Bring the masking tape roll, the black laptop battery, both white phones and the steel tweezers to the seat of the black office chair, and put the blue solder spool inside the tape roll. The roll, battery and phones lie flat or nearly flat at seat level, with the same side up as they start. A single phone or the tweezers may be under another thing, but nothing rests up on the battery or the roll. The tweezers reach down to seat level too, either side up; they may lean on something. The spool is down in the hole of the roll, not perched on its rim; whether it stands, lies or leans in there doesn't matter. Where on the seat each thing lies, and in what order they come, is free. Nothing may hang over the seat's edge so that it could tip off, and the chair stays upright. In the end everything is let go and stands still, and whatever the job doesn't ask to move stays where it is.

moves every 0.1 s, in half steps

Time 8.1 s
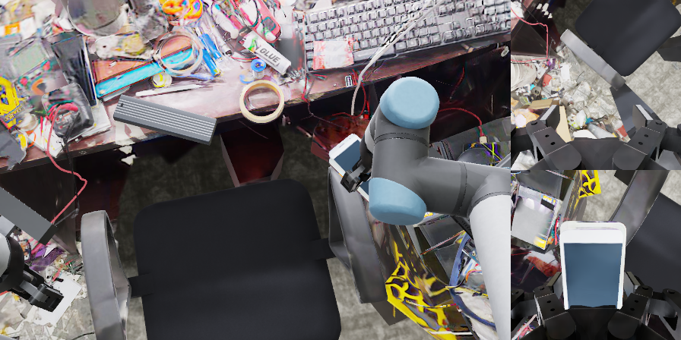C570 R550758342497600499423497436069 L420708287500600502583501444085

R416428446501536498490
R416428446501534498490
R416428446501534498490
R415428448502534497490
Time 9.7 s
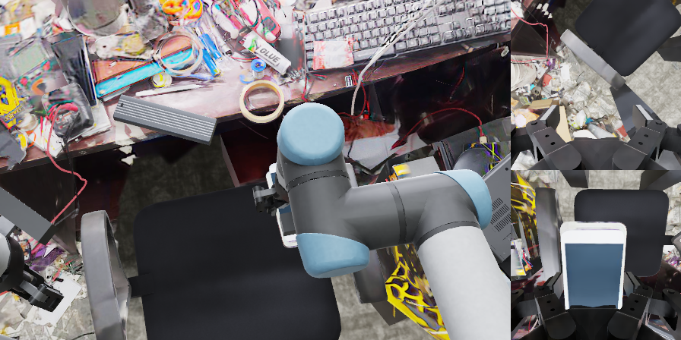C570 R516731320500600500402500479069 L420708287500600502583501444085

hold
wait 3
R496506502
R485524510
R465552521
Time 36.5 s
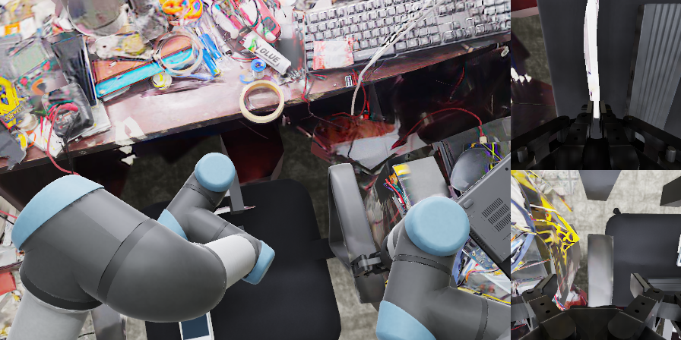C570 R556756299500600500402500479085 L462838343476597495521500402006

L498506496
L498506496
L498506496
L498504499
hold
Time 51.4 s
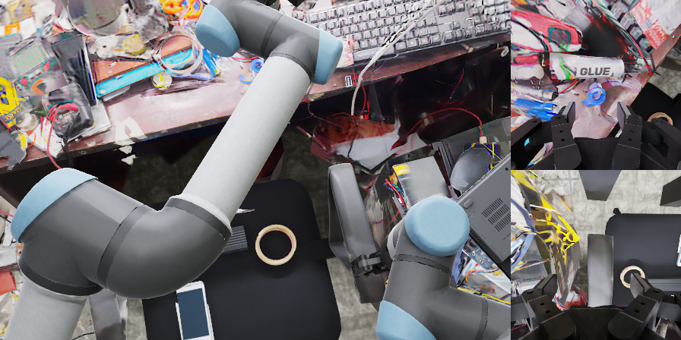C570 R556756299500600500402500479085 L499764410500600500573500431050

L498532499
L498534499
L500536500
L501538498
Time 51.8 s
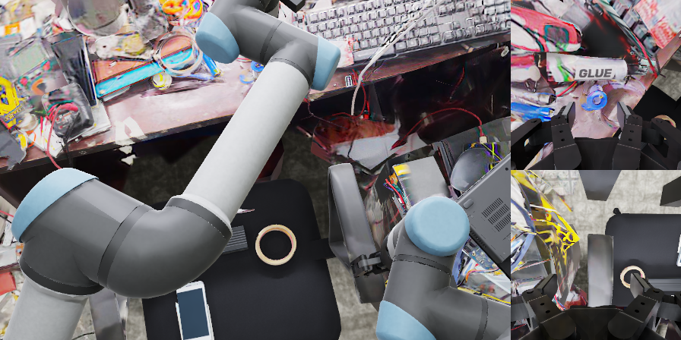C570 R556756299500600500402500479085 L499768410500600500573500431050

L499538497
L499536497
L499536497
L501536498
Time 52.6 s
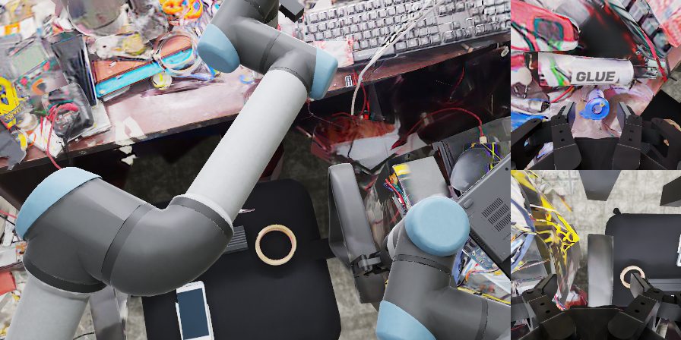C570 R556756299500600500402500479085 L499776410500600500573500431050

L499520497500500500460
L499516497500500500460
L499512497500500500460
L501506498500500500467
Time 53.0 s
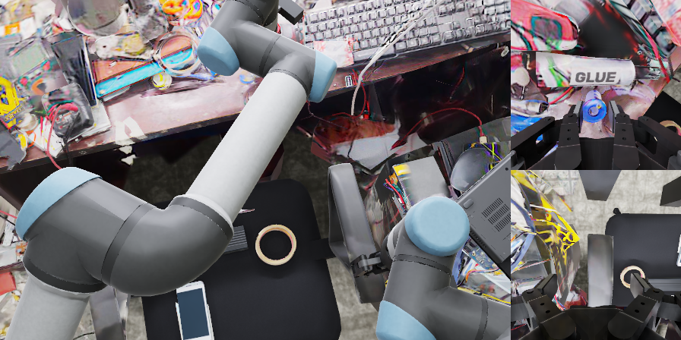C570 R556756299500600500402500479085 L499778410500600501573500431030

L501506498497500501470
L501506498497500501470
L501508498497500501470
L501506498
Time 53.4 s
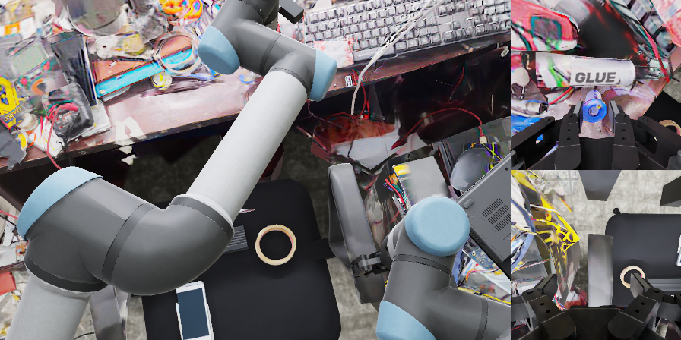C570 R556756299500600500402500479085 L499778410500600500573500432030

L501506498
L501506498
L501506498
L503482488
L503456479
L507436444
L513432418
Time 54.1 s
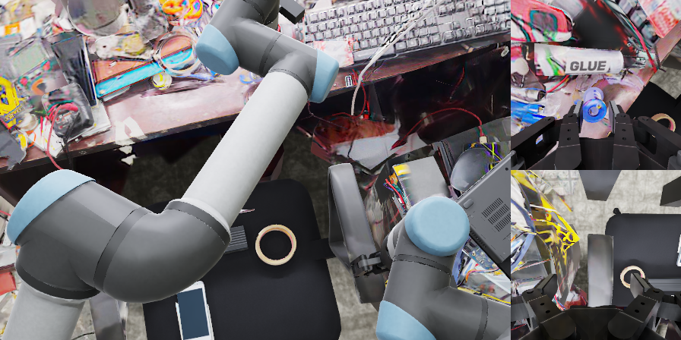C570 R556756299500600500402500479085 L499772406500600499573500432030

L518428397
L519426400
L514450436
L511474474
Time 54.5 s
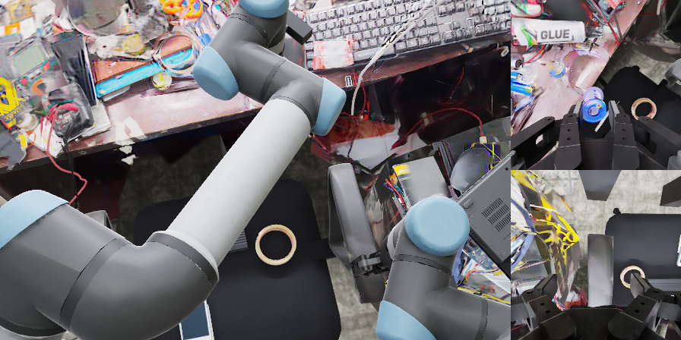C570 R556756299500600500402500479085 L501761388500600499573500432030

L507492500
L505494499
L505494499
L505494499
L504496500
L502496501
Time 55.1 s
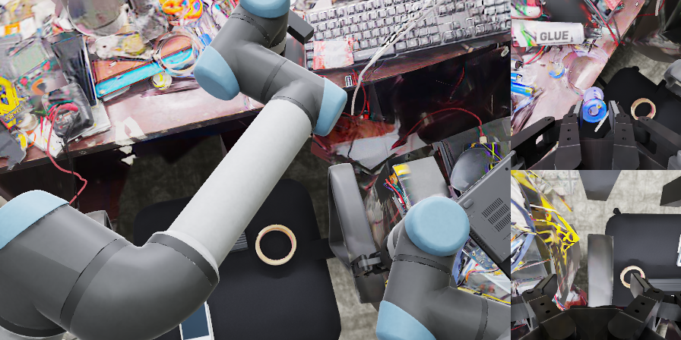C570 R556756299500600500402500479085 L501761388500600499573500432030

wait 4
L506510494
L518542481
L536588458
L548632430
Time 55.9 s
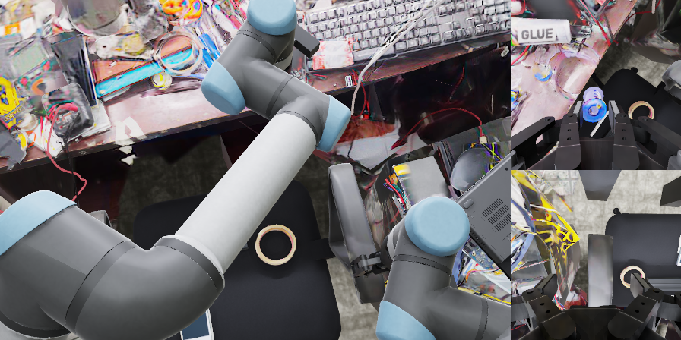C570 R556756299500600500402500479085 L506770384500600500573500431030

L550666402
L543682375
L531684356
L516674342
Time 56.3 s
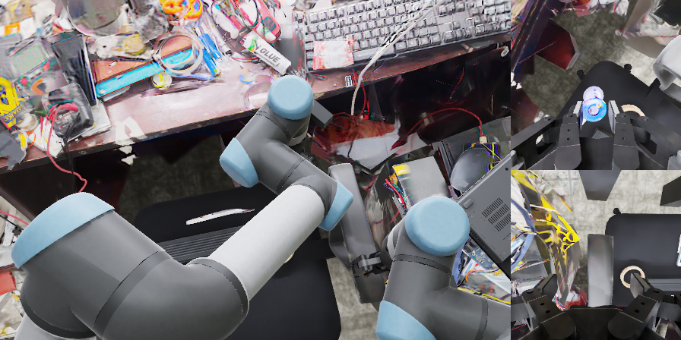C570 R556756299500600500402500479085 L514801361501600500573500431030

L499656339
L484632345
L474604362
L473576392
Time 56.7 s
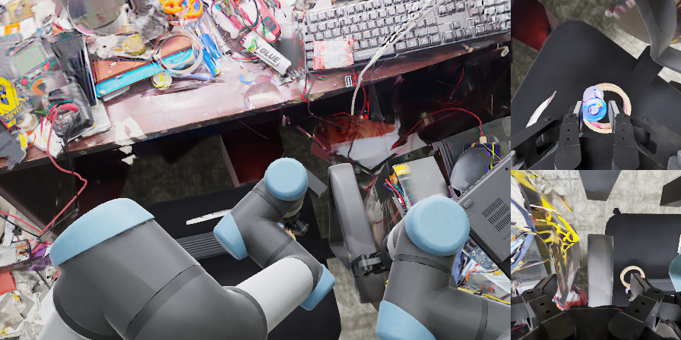C570 R556756299500600500402500479085 L512822335501600500573500431030

L478548431
L489524468
L493512489
L496508495
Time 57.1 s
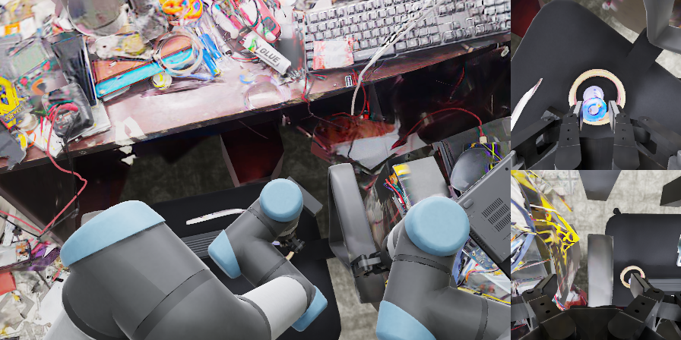C570 R556756299500600500402500479085 L510826329501600500573500431030

L496508495
L496508495
L495508497
L495506497
L497504498
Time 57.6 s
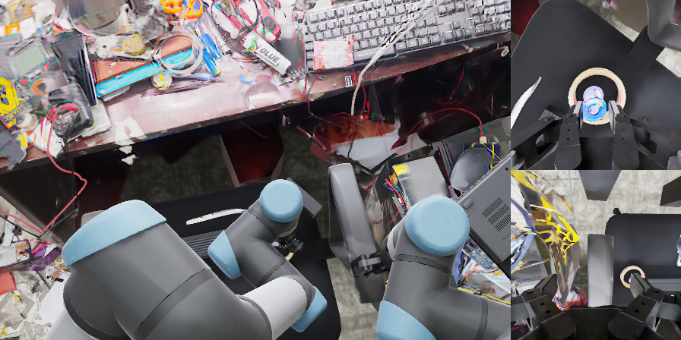C570 R556756299500600500402500479085 L510827328500600500573500431030

hold
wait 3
L500510500
L500520500
L499526502
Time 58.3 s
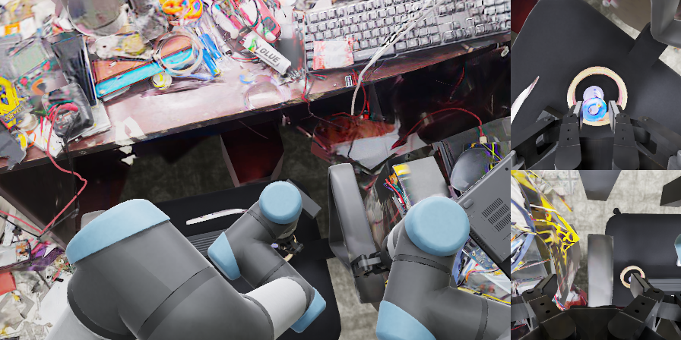C570 R556756299500600500402500479085 L509829328500600499573500431030

L501526503
L501520503
L503516502
L503510502
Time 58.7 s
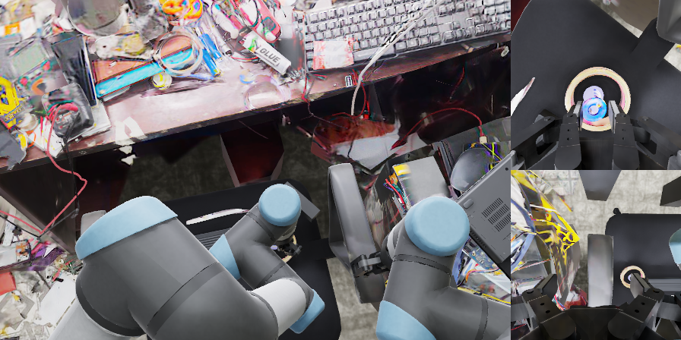C570 R556756299500600500402500479085 L509833328500600499573500431030

L502510504
L502508504
L502508504
L503504502503500499518
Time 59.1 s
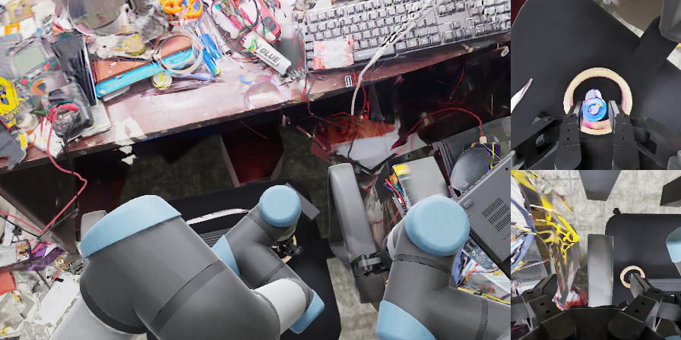C570 R556756299500600500402500479085 L509835328500600499573500432030

L503502502503500499518
L503500502500500500518
L502500501500500500512
hold
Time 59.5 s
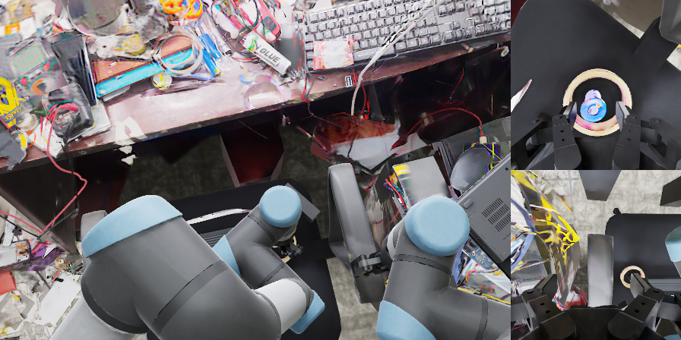C570 R556756299500600500402500479085 L509835328500600500573500432047

hold
hold
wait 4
L500452500
L500404500
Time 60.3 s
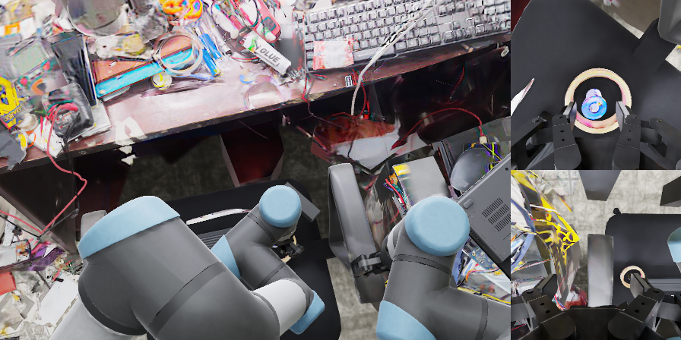C570 R556756299500600500402500479085 L509834328500600500573500432047

L502368501500500500511
L502368501500500500511
L500368500500500500524
L500368500500500500514
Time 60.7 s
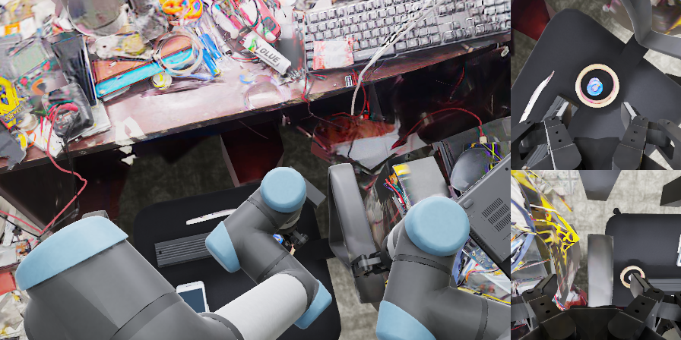C570 R556756299500600500402500479085 L510810328500600500573500432059

L500368500500500500526
L500368500501500498514
L500414500501500498512
L502462501
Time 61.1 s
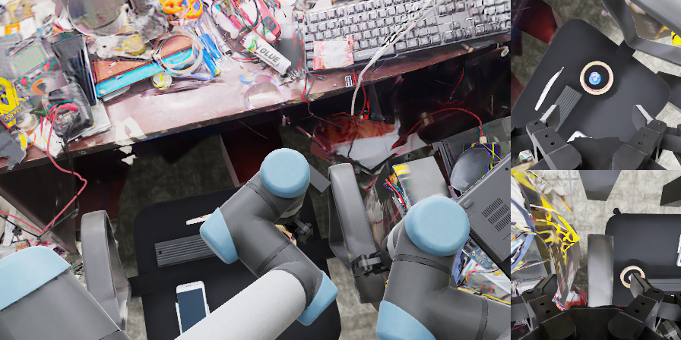C570 R556756299500600500402500479085 L509788328500600500573500432085

L501496503
hold
hold
hold
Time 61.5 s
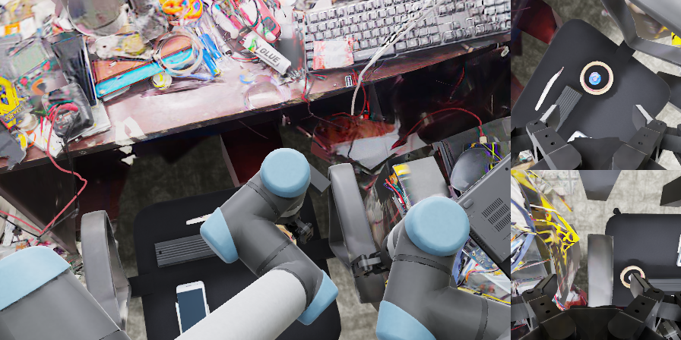C570 R556756299500600500402500479085 L510788328500600500573500432085

hold
hold
hold
hold
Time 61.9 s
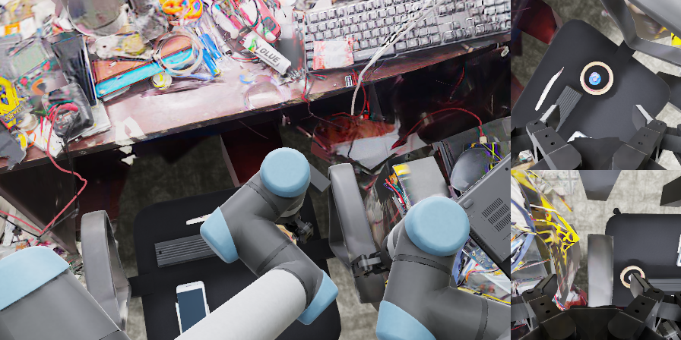C570 R556756299500600500402500479085 L510787328500600500573500432085

hold
hold
hold
hold
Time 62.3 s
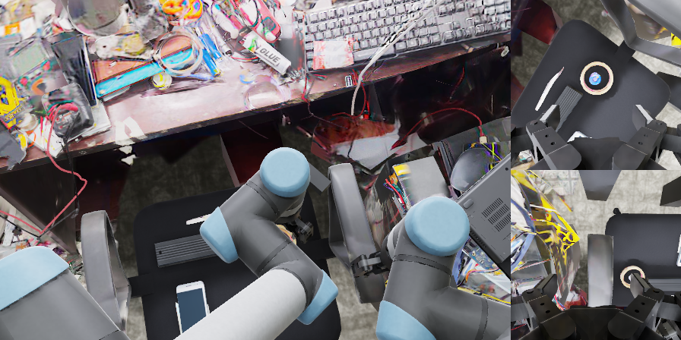C570 R556756299500600500402500479085 L510787328500600500573500432085

done
